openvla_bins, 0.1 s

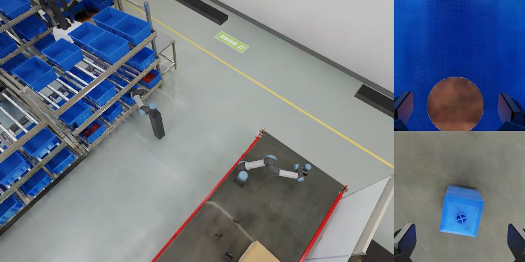R 1411 594 3454, -1 49 87, 90 39 -20, 85. L -1231 -678 4703, -15 38 91, 61 -69 38, 82. Camera 3416, 1 -48 -88

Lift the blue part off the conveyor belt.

128 128 128 128 128 128 254 132 120 115 138 119 136 255
